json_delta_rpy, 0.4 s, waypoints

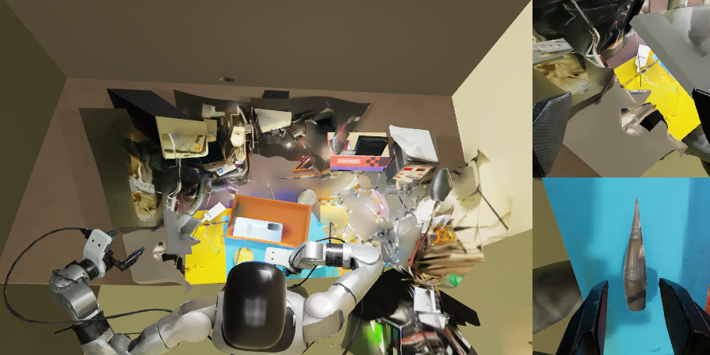R 163 -70 17, 3 25 -97, 99 -13 0, 35. L 160 348 261, 70 -42 -58, -48 -88 5, 82. Camera -12 -14 1113, 40 2 -92, 5 -100 0

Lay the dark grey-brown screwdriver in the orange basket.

{"right": {"position": {"x": 1.6, "y": -0.1, "z": -2.1}, "rotation": {"roll": 0.0, "pitch": 0.1, "yaw": -0.5}, "grip": 0.00}, "left": {"position": {"x": 0.0, "y": -0.1, "z": 0.0}}}
